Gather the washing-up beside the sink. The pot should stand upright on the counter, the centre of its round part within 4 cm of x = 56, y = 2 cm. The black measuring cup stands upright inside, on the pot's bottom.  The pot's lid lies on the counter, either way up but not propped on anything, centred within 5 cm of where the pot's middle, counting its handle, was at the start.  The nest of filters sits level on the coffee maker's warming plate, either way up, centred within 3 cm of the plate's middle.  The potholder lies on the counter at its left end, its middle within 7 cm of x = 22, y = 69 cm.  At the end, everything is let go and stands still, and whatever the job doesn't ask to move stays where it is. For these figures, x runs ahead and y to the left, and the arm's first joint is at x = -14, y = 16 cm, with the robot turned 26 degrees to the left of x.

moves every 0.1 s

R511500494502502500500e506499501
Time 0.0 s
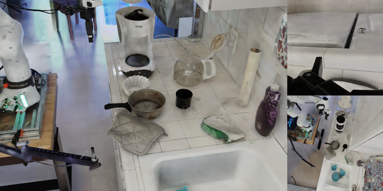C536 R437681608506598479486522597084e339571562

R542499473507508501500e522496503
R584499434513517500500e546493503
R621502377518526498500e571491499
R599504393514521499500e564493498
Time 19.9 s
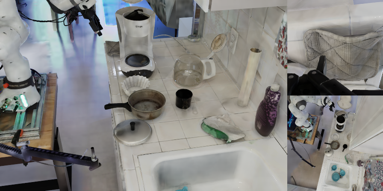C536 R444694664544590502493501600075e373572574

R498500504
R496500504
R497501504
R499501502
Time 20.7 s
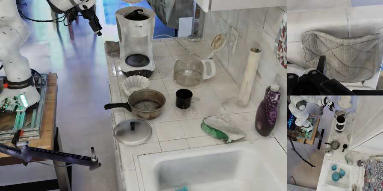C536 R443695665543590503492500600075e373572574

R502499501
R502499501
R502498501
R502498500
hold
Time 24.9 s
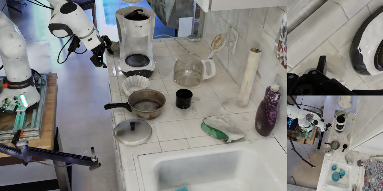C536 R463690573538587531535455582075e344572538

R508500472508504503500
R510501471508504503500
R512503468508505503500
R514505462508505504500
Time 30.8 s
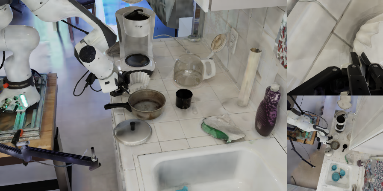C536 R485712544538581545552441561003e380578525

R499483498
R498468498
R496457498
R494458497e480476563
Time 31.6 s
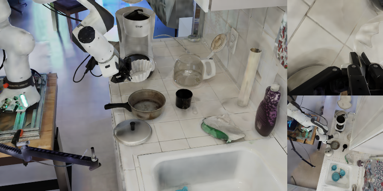C536 R488693543540582542552442563003e371572539

R488491504503499502497
R488497507504499502497
R487502508504499502497
R486507509504499503497
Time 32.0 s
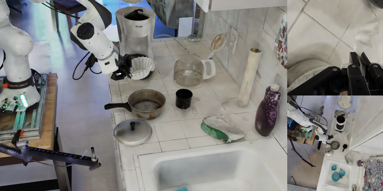C536 R488690542541581542551441563003e368572537

R486508509503499503497
R486509508503498503497
R488507507503498503497
R492504504502499502497
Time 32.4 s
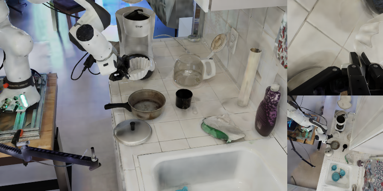C536 R485692544538581544552441562003e367572537

R496501501
hold
hold
hold
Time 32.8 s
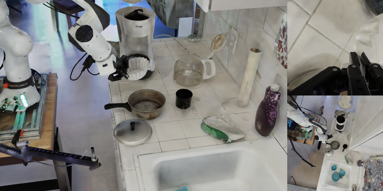C536 R484692544538581545552441562003e366572536

hold
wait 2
R498501508
R495501517
R490502530
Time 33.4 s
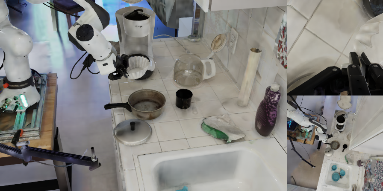C536 R484692547537581546552441562003e366572536

R487502538
R487502537
R485502538
R484502539
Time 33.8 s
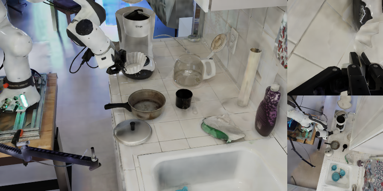C536 R480692559536581546552442562003e363572536

R483502540
R486503542
R491503544
R495504544
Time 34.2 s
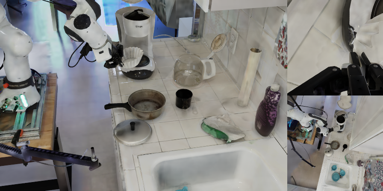C536 R477692570537581545552442563003e361572535

R506506544
R515507543
R519509534
R526513527497502500497
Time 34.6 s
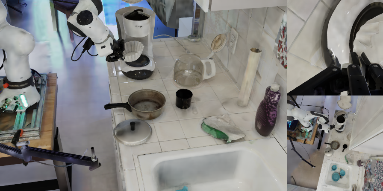C536 R478692587537579548552439560003e367571538

R530516522496501499497
R526520512495501498497
R520523505494500498497e527498564
R515518499494500498497e517499553
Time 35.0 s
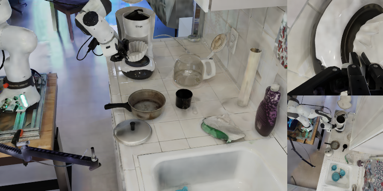C536 R483696592537580548554440559003e374571548

R512513495495499498497
R510508495496499498497
R508504495497499498497
R507502495498499498532
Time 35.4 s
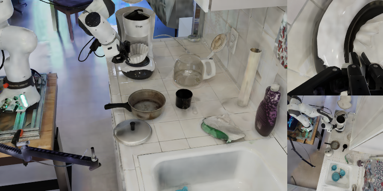C536 R484698592537581546554441560004e376571555

R506502495498500498532
R505502496498500498530
R503502498498499499520
R501502499499499499511
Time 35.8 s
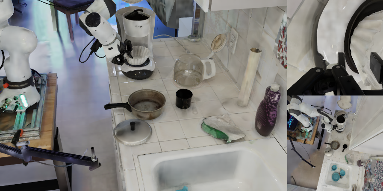C536 R485698591538581545552441561034e377571556

hold
hold
hold
hold
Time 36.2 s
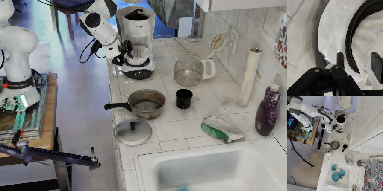C536 R486698591538581545552441562035e377571557

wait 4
R496491496
R491484491
R483472477499501501500
R474461466500503501500
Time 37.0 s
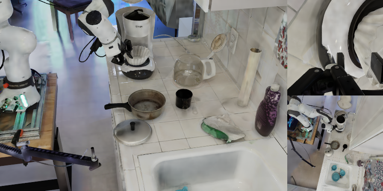C536 R484696587536583543552444565035e374570551

R476463457499505502500e440500444
R480467453498507502500
R484477453497508503500
R497490460495508505500
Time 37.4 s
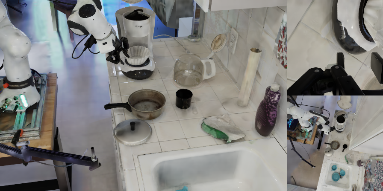C536 R482687572537585538556447563035e362570541

R510500466494508507500
R522506470492508508500
R521508480493506508500
R528511480492506508500
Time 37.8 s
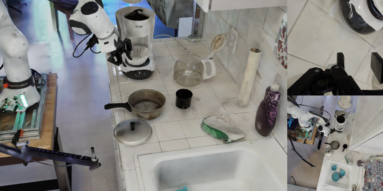C536 R486685563537587532561451562035e363570543

R533513479492506509500
R539513475491507509500
R532512479492506508500
R534513477492506508500
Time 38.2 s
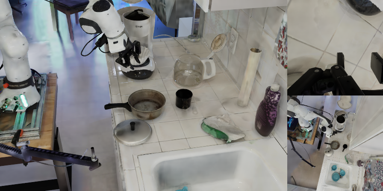C536 R495686558534590526566457562035e372570550

R535514476492507509500
R540513473491507509500
R532512478493506508500
R535513478492507508500
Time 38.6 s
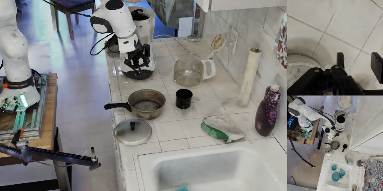C536 R505687551531593519570464561035e382572557

R536514477492507508500
R541513474492508508500
R533513479493507507500
R535514478493507508500
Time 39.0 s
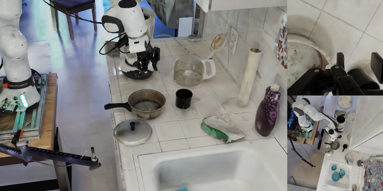C536 R514688545527595512574471560035e392576563

R537514478493508508500
R542514475492509508500e549531516
R534513480493507507500e540527511
R535515479493507507500
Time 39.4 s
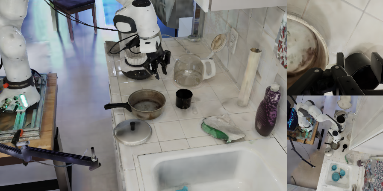C536 R524689539524597506578477558035e402582567

R535515478492507508500
R536514477492507508500
R529514482493506507500
R526515484493506507500
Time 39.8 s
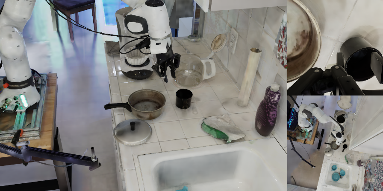C536 R533689533521598501581482555035e411589568

R522515486494506507500
R520514487494506506500
R518513487494505506500
R515513489495505505500
